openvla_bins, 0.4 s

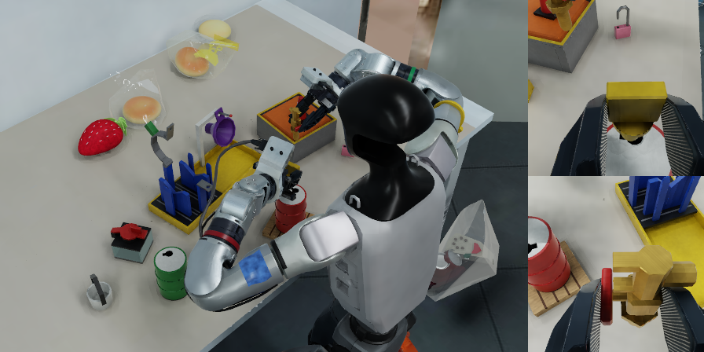R 71 -111 1383, -71 70 5, -54 -59 59, 30. L 55 -10 1296, 52 -27 81, 83 40 -40, 28. Camera 1089, 0 -70 -72

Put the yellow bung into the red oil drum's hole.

128 128 128 128 128 128 56 130 128 128 128 130 130 50
